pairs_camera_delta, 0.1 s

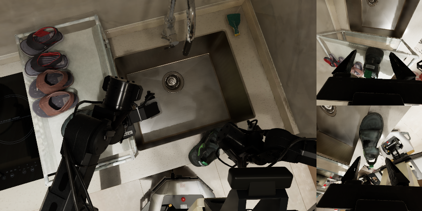R 220 148 711, -16 15 98, 67 74 0, 65. L -96 17 588, -2 -16 99, 29 94 16, 87. Camera 1054, 3 -15 -99

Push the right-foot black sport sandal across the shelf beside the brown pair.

R: position x=-8 y=+5 z=-2 rotation rx=-1.4 ry=+1.7 rz=-0.2 grip=+1 | L: position x=+8 y=-2 z=+5 rotation rx=-0.1 ry=-1.6 rz=+0.2 grip=+1
